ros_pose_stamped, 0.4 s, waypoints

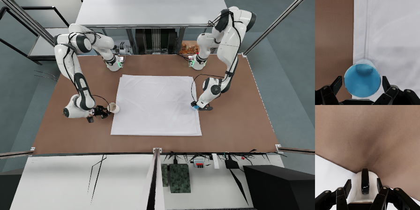R 606 -495 62, -26 36 -90, -81 -58 0, 62. L 562 413 78, 1 0 -100, 2 -100 0, 89. Camera 871 19 1034, -32 -1 -95, 1 100 -1
right_pose: {position: {x: 0.6061, y: -0.4953, z: 0.0615}, orientation: {x: -0.866, y: 0.445, z: 0.203, w: 0.103}}
right_gripper: {position: 0.0623}
left_pose: {position: {x: 0.5615, y: 0.4129, z: 0.0781}, orientation: {x: -1.000, y: -0.010, z: -0.003, w: 0.001}}
left_gripper: {position: 0.0890}

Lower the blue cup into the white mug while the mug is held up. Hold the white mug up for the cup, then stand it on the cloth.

right_pose: {position: {x: 0.6029, y: -0.4957, z: 0.0664}, orientation: {x: -0.868, y: 0.443, z: 0.200, w: 0.102}}
right_gripper: {position: 0.0627}
left_pose: {position: {x: 0.5634, y: 0.4123, z: 0.0775}, orientation: {x: -1.000, y: -0.010, z: -0.003, w: 0.001}}
